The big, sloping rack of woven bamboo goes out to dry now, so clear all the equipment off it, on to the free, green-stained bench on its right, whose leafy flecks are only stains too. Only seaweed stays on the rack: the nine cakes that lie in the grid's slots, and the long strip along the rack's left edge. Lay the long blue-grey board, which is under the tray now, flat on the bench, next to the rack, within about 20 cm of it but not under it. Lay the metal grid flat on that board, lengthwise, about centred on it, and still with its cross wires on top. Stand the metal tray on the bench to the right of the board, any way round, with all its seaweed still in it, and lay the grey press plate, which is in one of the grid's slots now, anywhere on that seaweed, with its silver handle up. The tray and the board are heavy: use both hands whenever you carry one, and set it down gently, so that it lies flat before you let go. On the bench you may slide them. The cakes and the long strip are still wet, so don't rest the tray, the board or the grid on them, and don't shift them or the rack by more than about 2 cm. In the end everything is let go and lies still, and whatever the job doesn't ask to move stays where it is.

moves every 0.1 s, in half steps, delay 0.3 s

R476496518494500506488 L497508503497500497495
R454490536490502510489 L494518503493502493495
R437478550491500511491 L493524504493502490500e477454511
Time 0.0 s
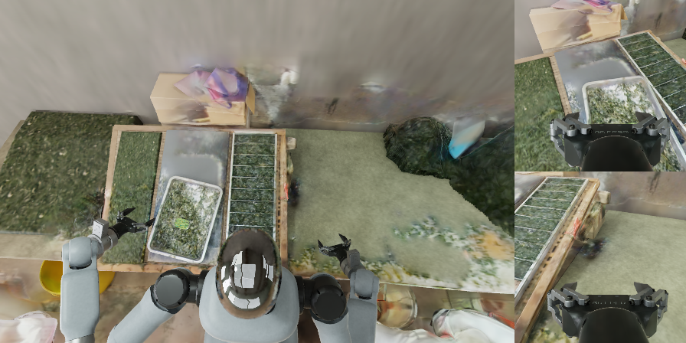C557 R585800356480558579597500525103e575760211 L387763368533557575590505457102e382730226

R455484534496500507500e637434521 L491518503496500493500e482444504
R453502520487496504489e651418539 L489520500493500496494
R443498530487498510489 L491520503493500493494
R433494537487496507492 L491524505492502491495
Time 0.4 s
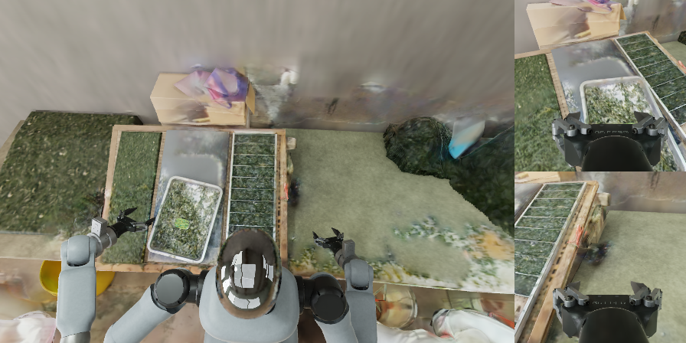C557 R578798363478560577597508521092e587760217 L387766368536557573590499456098e379727227

R454496524491498505500e592460573 L493518501494500494500e484462512
R453492523493496504490e571478574 L493516501494500494494e484460512
R444494529489500508490 L492522500493502493494
R433488537490498510492 L491522505493502490500
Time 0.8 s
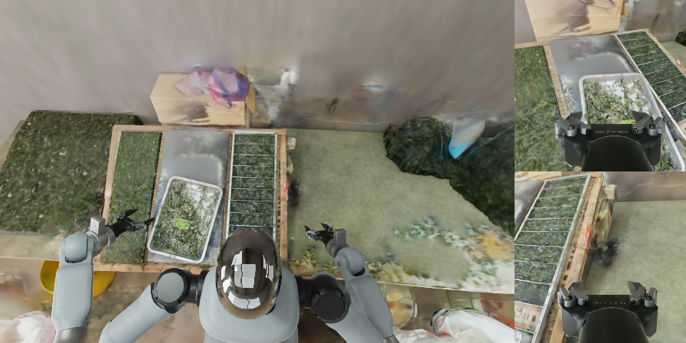C557 R568797369475565572597516520082e612749229 L385769369539559571589493456093e376722230

R453490526494498506500e548486582 L491518503494500494500
R456494523494500506491e548476584 L491516503494500494494
R443498524490500507491 L494520503493500493494
R433492531491500508493 L490524504492500491500
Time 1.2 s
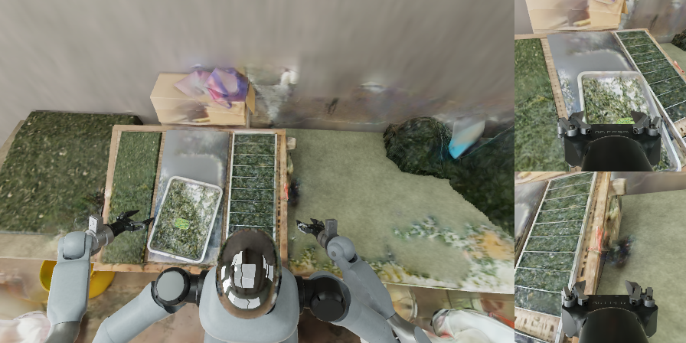C557 R557796375470568567595524518073e623749246 L384773370543559568589487455087e373718233

R456492523494498506500e514508575 L493518501494502494500
R450492520494498508492e506514569 L491518503494502494494
R446498521491502505492 L491520503495500491495
R426494524490502510494 L491524503493500490500
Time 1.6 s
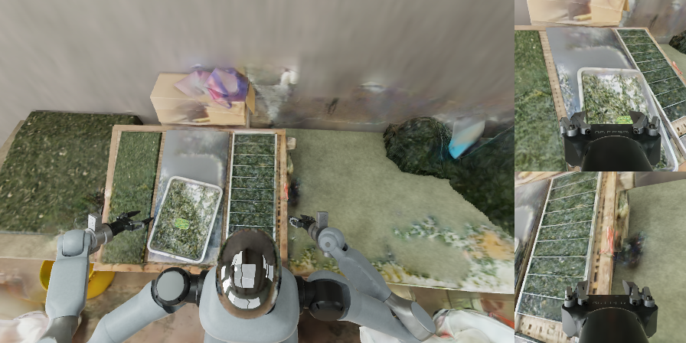C557 R546795379467570563594530516064e628751263 L383776370546560565587481455082e370717237

R444492517494500508500e486528563 L493516501494500494500
R447494517496500507493e493510562 L493514504494502494494
R442500514493500507493 L493518504495502491494
R423496515493500510495 L490524504493500493495
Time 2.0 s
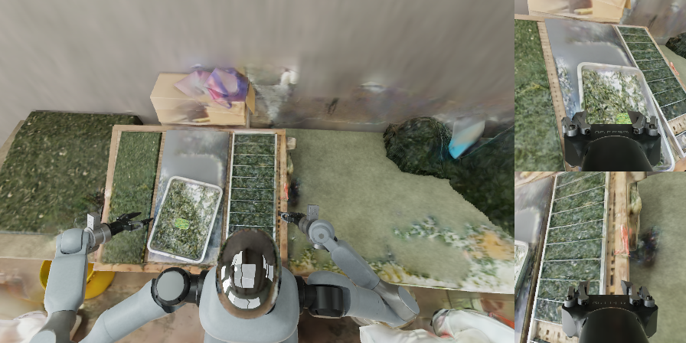C557 R535794383464572559592536512057e624761277 L382780371550560563586475456078e368717240

R449496510496500507500e485512556 L491518503494500494500
R446498507496500507494e489500558 L494516503494500494494
R442504506493500504494 L491520503493500493494
R422502505491500508500 L490522504493502490500
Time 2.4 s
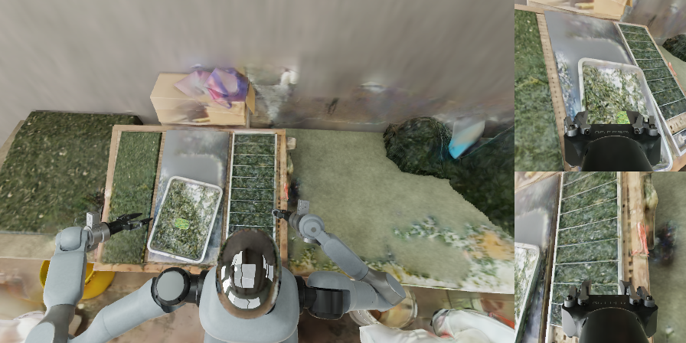C557 R523794385460573556590541510051e619767289 L381783371553560560584469456072e365717245

R446500505493500507500e481506552 L493516504496500493500
R448502500494500506500e485496551 L490516504496500496494
R442504503496502504500 L493518504494502494494
R422506497493500507500 L490522507492502491500
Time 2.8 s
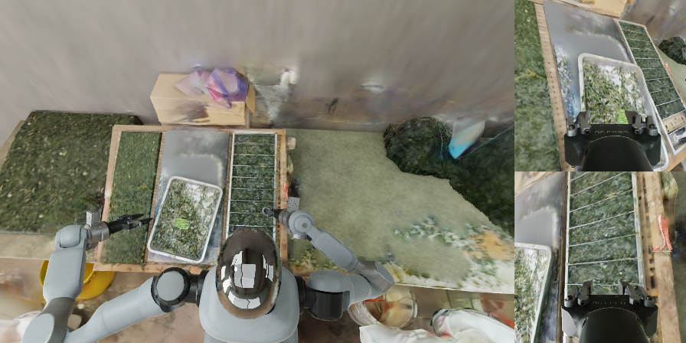C557 R511794386457574552588546507046e613770300 L380786372557559557582463456067e363716250

R448504497494500506500e472506540 L491516503494500494500
R449504496494500506494e477500539 L490516504496500496494
R442508495494500503494 L493518504495500491494
R425510489494500506500 L491522505493500490500
